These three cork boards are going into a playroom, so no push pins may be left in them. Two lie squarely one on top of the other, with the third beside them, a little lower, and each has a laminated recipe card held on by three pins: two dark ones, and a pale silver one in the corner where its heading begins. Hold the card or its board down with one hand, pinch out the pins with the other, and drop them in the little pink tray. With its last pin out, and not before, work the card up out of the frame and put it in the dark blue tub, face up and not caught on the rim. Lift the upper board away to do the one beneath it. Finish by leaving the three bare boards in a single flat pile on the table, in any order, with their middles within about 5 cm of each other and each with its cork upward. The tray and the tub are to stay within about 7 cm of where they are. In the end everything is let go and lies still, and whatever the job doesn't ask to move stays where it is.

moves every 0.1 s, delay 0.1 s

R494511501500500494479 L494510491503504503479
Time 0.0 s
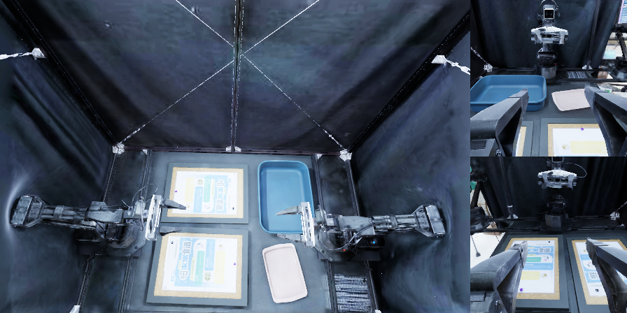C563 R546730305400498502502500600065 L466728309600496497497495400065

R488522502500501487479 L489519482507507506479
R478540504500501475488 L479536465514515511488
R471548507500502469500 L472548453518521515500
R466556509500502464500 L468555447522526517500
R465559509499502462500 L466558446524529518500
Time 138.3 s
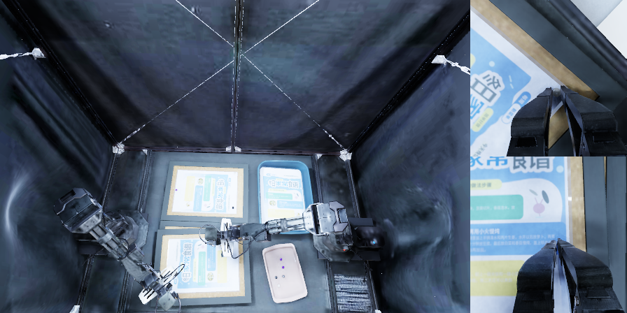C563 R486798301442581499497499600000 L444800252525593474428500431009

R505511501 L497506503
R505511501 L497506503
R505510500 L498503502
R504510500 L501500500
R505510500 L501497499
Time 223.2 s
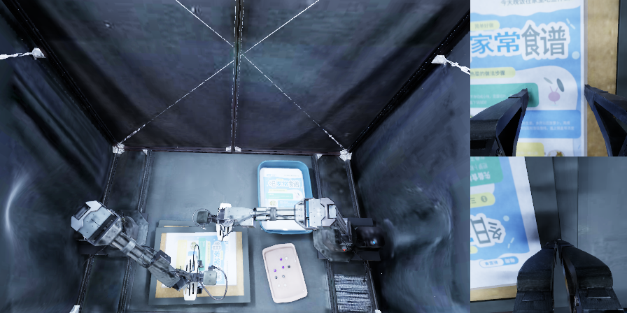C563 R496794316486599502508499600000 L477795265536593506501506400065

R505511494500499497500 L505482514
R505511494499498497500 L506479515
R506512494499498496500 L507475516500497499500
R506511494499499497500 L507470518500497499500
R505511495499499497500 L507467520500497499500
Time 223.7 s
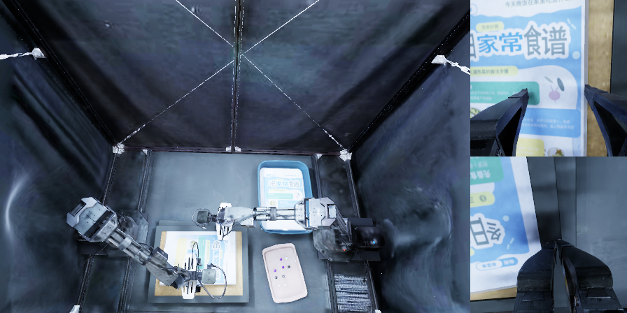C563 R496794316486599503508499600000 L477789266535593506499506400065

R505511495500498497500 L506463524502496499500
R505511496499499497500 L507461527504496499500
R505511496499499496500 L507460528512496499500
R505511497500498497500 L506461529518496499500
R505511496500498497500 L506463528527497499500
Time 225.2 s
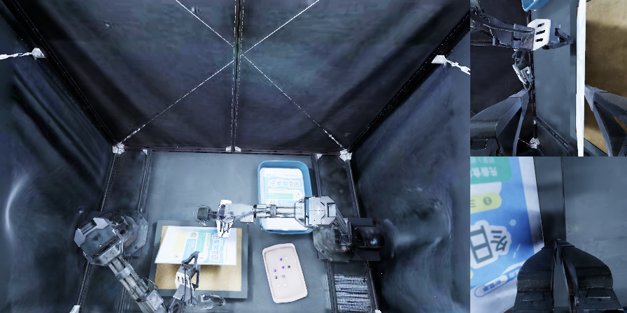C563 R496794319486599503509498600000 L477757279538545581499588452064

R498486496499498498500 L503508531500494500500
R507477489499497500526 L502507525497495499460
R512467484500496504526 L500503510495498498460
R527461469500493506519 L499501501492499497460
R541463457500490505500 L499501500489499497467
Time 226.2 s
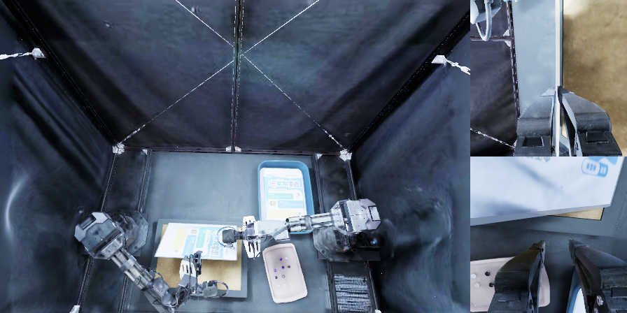C563 R524781296486599500488499599026 L478766285533558575499579439001

R557490450499482505500 L500501495486498497500
R558491448498480506500 L500497497490498497499
R559493449497478507500 L500494499494498498499
R558493450496476507500 L499489498497498498499
R556494451496475507500 L500484496497498498499
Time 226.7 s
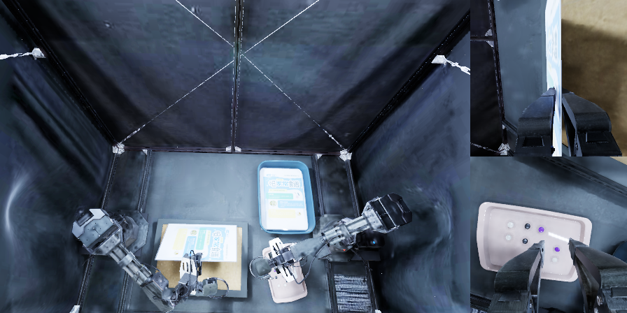C563 R549777274479597492459499591026 L478767283533566568499572431001

R546495459496479506500 L501475492497498497499
R536497468497483504500 L502469490497499497499
R519499483498491502500 L501474492498499497500
R508501492499496501500 L501482495498500497500
R501501497 L500488497498500498500
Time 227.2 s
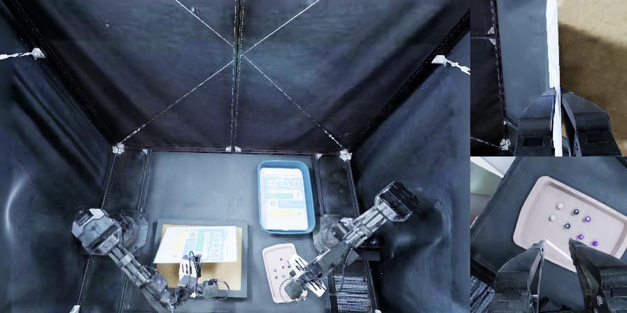C563 R565775261475595481438499578026 L478762282532566568501571430001

R500501497 L501489498498500497500
R500500498 L501489498498500497500
R500501498 L501489498498500497500
R500501498 L501491498
R500501498 L500495499
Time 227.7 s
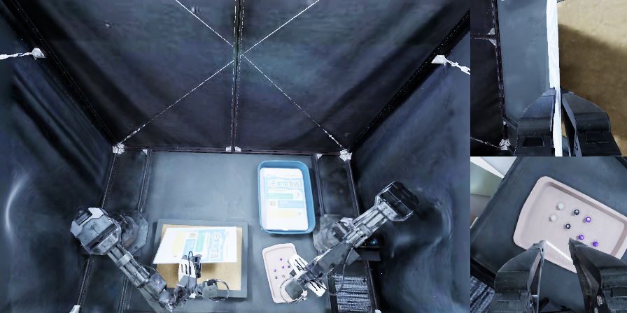C563 R566775261474595481438499578026 L478760281533567567501570429001

R500501498 L500496499
hold
hold
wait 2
L503488503494503503500
L506476505488505505500
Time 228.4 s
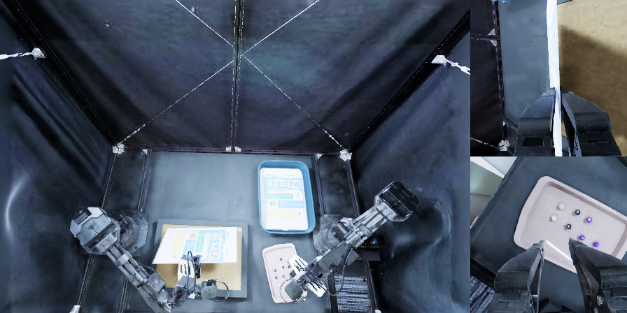C563 R566775260475595481437499578026 L478758281534567566501570428001

L515459513479512507500
L522449521474516509500
L534452532475520508500
L542461538478522507500
L549478543482522504500
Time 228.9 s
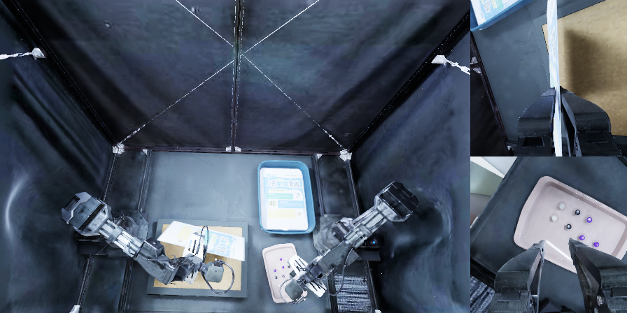C563 R566775260475595481437499578026 L486740288536587535472545415001

L553490545485521502500
L556501545489522500500
L557506545491524498500
L558506546493525494500
L559505547494525491500
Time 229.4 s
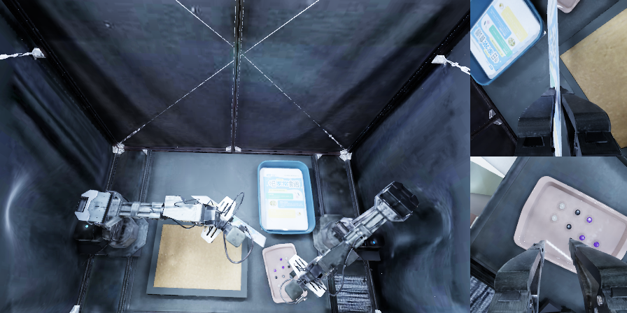C563 R566775260475595481437499578026 L508734308543590506441533426001

L559505548497525487500
L558504548498525484500
L558504548501525481500
L558505548503525479500
L556513547505526477500
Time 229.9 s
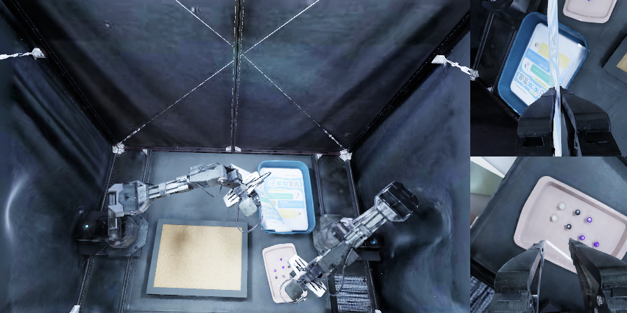C563 R566775260475595481437499578026 L532734329559580487424549457001

L553523545506527477500
L544539539506525478500
L537550532505523480500
L526547521502516485500
L517540514500511490500
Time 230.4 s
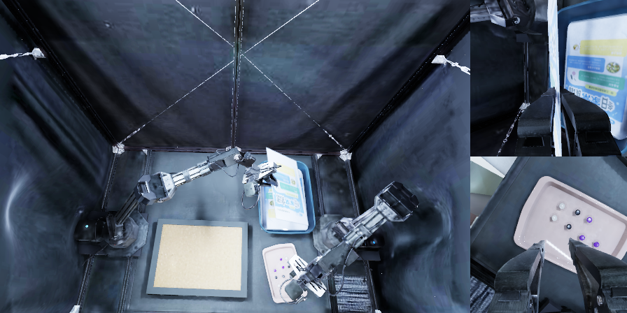C563 R566775260475595481437499578026 L552749346572563470434575498001

L509521508499505494500
L505509503497502497500
L503500502497500498500
L502500502497500498500
L501500503498499498500
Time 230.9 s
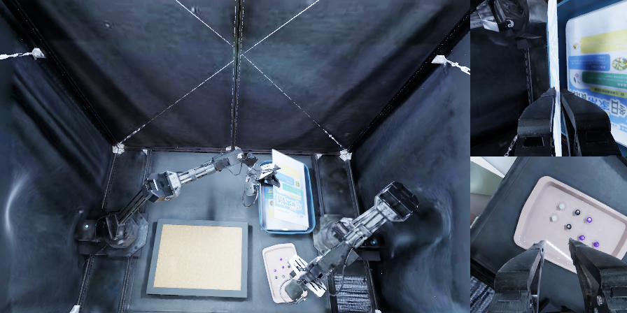C563 R566775260475595481437499578026 L555757347573559465438578504001

L501500503
L500502503
L499502502
L499502501
hold
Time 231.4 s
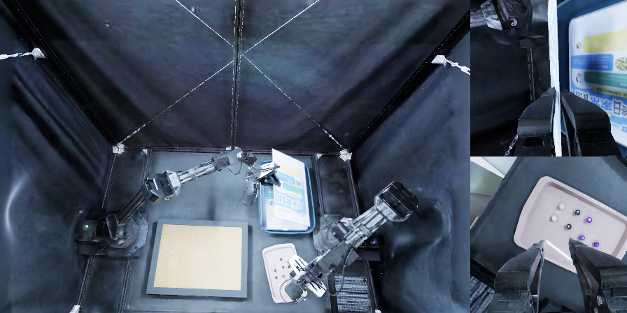C563 R566775260475595481437499578026 L555756348574557464439580502001

hold
hold
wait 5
L499512496
L498525495500499500500
L499531495
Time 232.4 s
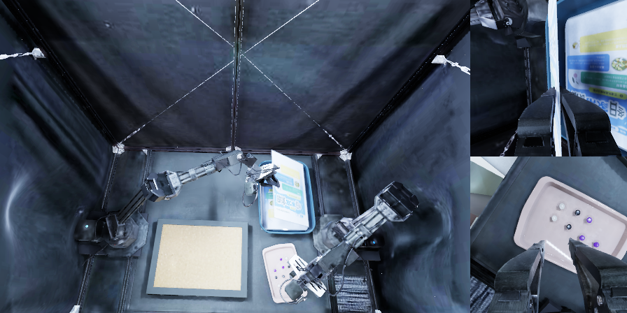C563 R566775260475595481437499578026 L555761348573558465439579502001

L501528496
L503523495
L503523495
L503521495
L503522494
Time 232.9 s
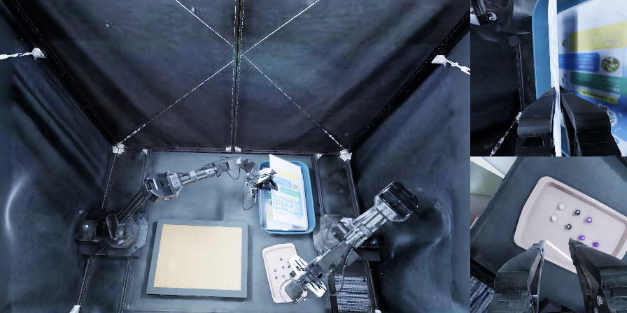C563 R566775260475595481437499578026 L555771349575557466440580502001

L503515495499500502530
L503510495499501503530
L503511495500501507521
L503511496500501510500
L500515496501501513500
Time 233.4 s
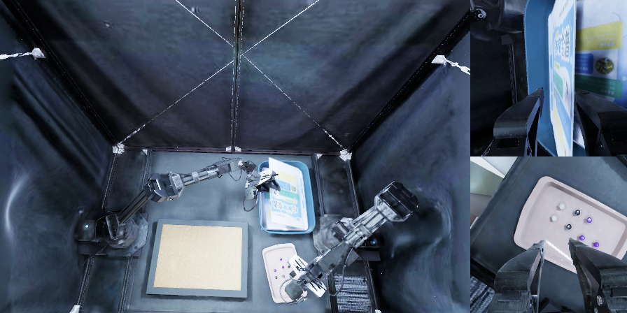C563 R566775260475595481437499578026 L556775349572560466436577500029

L496520495501501516500
L489523496501502517500
L485523496501502517500
L482516497501501514500
L480510498501501512500
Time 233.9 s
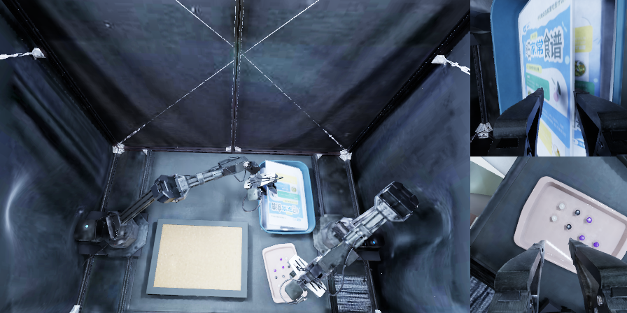C563 R566775260475595481437499578026 L551783348557575466420560500029

L480501498500501507500
L479493499500500503500
L480479500
L479471501
L477462503
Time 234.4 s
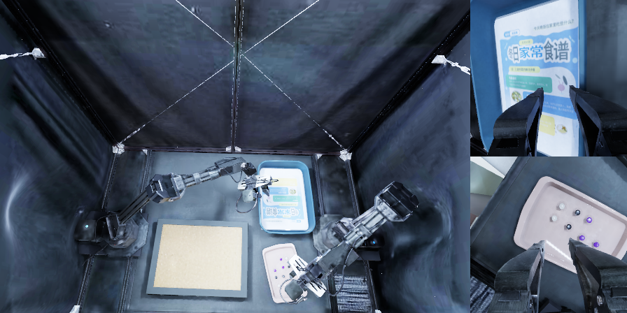C563 R566775260475595481437499578026 L543784346549580465415553501029

L477455504
L484467503
L491482503
L496494502
L498496501
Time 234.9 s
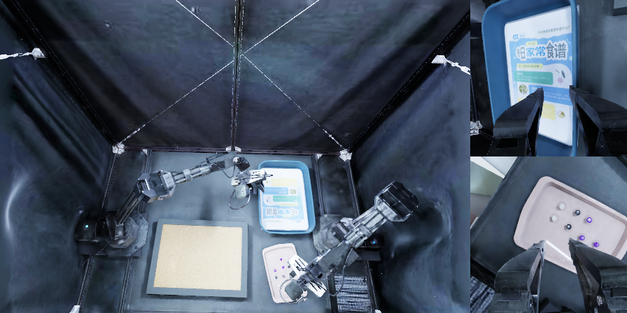C563 R566775260475595481437499578026 L537772347550579465416554501029

L498496502
L499496502
L499497502
L499499502
L500499500
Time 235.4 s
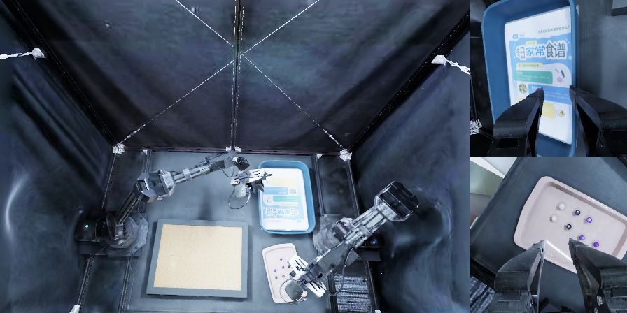C563 R566775260475595481437499578026 L536772347550579466416554501029

hold
hold
hold
L488493497500501500521
L476486493500501500521
L456477489501500500512
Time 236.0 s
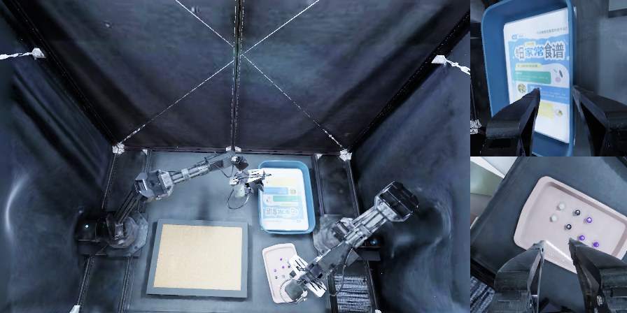C563 R566775260475595481437499578026 L534770346550580466415553501042

L444471486
L447474486
L456481488
L475495492
L489503496
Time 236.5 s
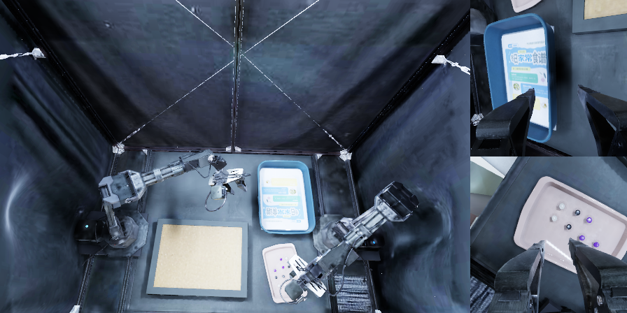C563 R566775260475595481437499578026 L513757342551580467416554502049

L498508498
L500508499
L500507500
L500507500
L500507500
L500507500
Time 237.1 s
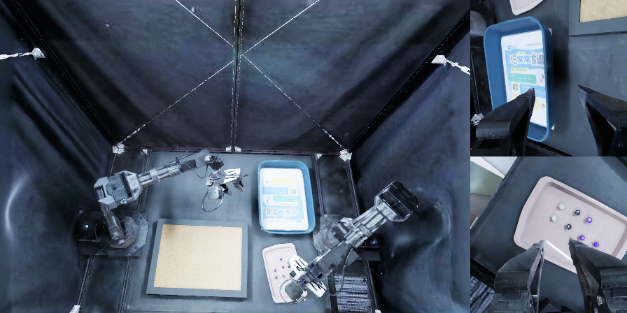C563 R566775260475595481437499578026 L512757341551579467416554502049

L500506499
L500505500
L501504500
L501503500
hold
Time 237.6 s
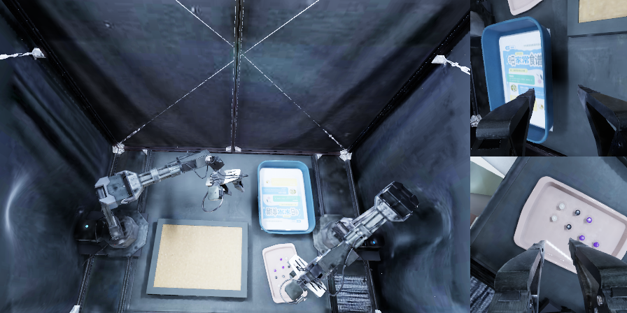C563 R566775260475595481437499578026 L512758341550580466416554502049

hold
hold
hold
hold
hold
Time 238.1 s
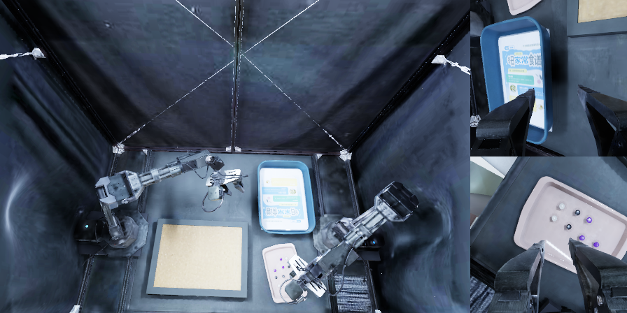C563 R566775260475595481437499578026 L512759341550580466416553501049

hold
hold
hold
hold
hold
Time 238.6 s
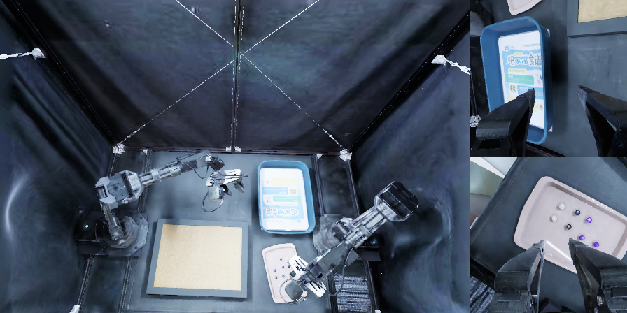C563 R566775260475595481437499578026 L512759341550580466416553501049

hold
hold
hold
hold
hold
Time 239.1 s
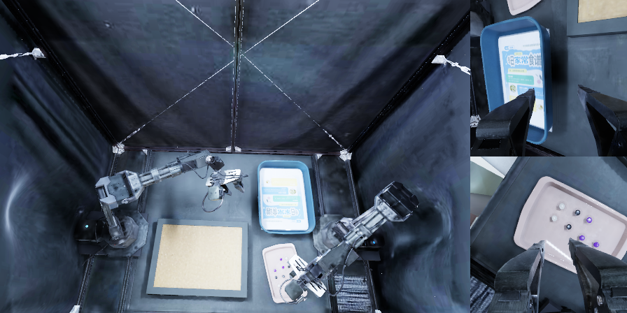C563 R566775260475595481437499578026 L512759341550580466415553501049

done
